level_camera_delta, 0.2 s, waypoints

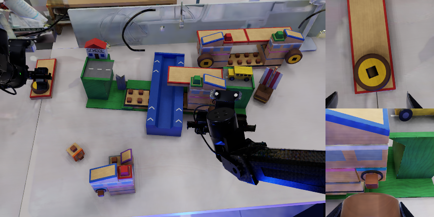R 159 638 417, 5 50 86, 100 1 -7, 51. L -372 631 515, 1 87 50, 100 0 -2, 70. Camera 710, 1 83 56, 100 -1 0

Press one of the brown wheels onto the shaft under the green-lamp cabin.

R500499507501499501460 L500500500500500500501
